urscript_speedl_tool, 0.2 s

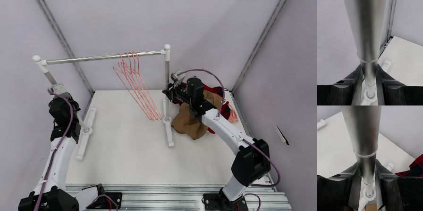R 23 545 539, -69 12 71, 71 -3 70, 18. L -466 542 462, -55 10 83, 84 6 54, 19. Camera 861, -2 78 62, 100 2 0

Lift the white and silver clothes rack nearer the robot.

speedl(in_tool([-0.065, -0.003, 0.007, 0.00, -0.06, -0.03]), a=5) # right
rq_move(255) # right
speedl(in_tool([-0.055, 0.005, 0.008, 0.01, -0.06, -0.03]), a=5) # left
rq_move(255) # left
